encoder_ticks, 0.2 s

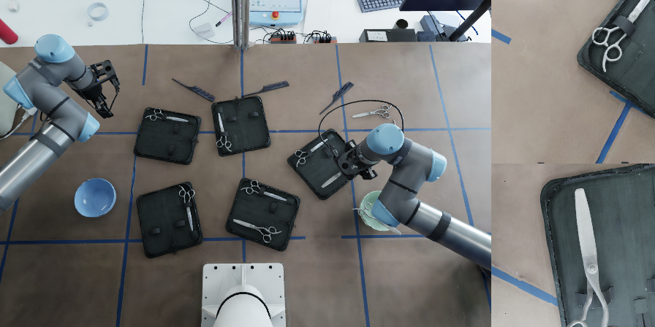R joints 39 -81 105 -79 110 -57, 436 -393 59, 7 -10 -99, 89 45 2, 57. L joints -62 -119 -75 -103 -129 25, 654 467 111, 0 0 -100, -90 -43 0, 72. Camera 149 1 1041, 29 -1 -96, -3 -100 1
2494,1127,3238,1151,3296,1394,57,1342,696,1197,874,586,2336,72

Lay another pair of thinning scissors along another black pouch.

2486,1131,3225,1164,3292,1403,46,1342,696,1197,874,586,2336,72
